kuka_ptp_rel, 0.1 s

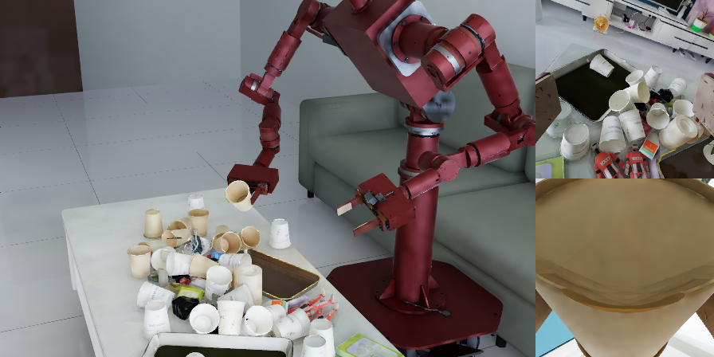R joints -22 79 13 -78 -53 16 -93, 436 19 260, 61 75 -26, -77 63 -1, 63. L joints 87 98 -85 -114 14 8 -24, 288 418 331, 94 -2 -35, 10 -95 31, 74. Camera 964 1673 955, -33 -88 -34, -94 35 0

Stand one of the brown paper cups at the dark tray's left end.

R: PTP_REL {A1 0.00, A2 0.48, A3 0.12, A4 0.29, A5 -1.66, A6 -2.10, A7 -0.11}
R: GRIP(61.4)
